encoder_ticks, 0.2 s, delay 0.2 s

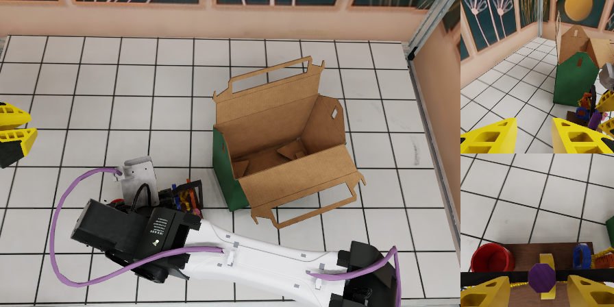R joints 74 112 99 -50 35 48, 238 106 182, 66 16 -73, 26 -97 2, 40. L joints 25 81 80 -70 75 71, 306 270 329, 48 -84 -24, -87 -49 0, 26. Camera 1 -4 859, 44 -5 -90, -3 -100 5
2889,3325,3178,1474,2448,2590,40,2330,2972,2957,1251,2903,2853,26

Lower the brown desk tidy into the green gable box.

2877,3330,3160,1511,2433,2567,40,2330,2972,2957,1251,2903,2853,25
